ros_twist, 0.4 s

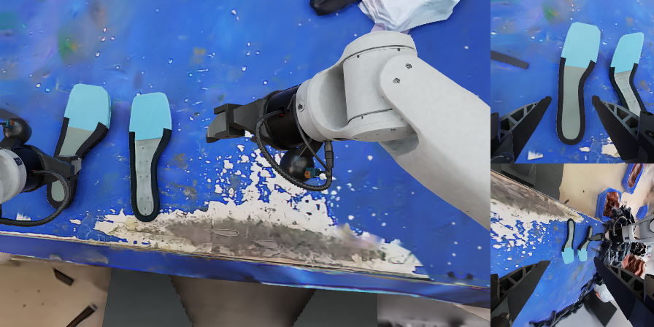R 369 23 246, 6 62 -79, -21 78 59, 82. L 379 344 56, 43 -11 -90, -3 -99 10, 75. Camera 110 -10 927, 31 2 -95, 6 -100 0

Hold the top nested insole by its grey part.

right_twist: {linear: {x: 0.001, y: -0.001, z: 0.000}, angular: {x: 0.00, y: 0.00, z: 0.00}}
right_gripper: {position: 0.082}
left_twist: {linear: {x: 0.001, y: -0.002, z: -0.035}, angular: {x: 0.01, y: 0.00, z: 0.00}}
left_gripper: {position: 0.064}
